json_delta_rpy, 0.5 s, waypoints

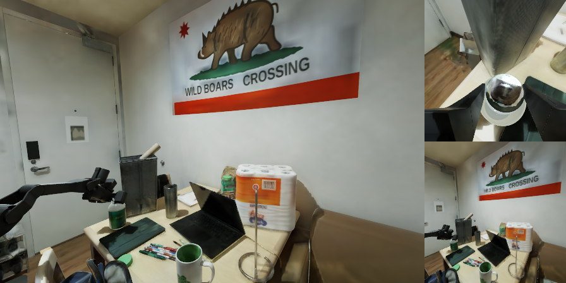R 542 359 155, 65 43 -62, 56 -83 0, 50. Camera 233 -622 558, 74 66 -10, 67 -75 -1

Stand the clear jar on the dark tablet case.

{"arm": {"position": {"x": -2.7, "y": -17.8, "z": 40.4}, "rotation": {"roll": 0.0, "pitch": 0.0, "yaw": -1.2}, "grip": 0.49}}
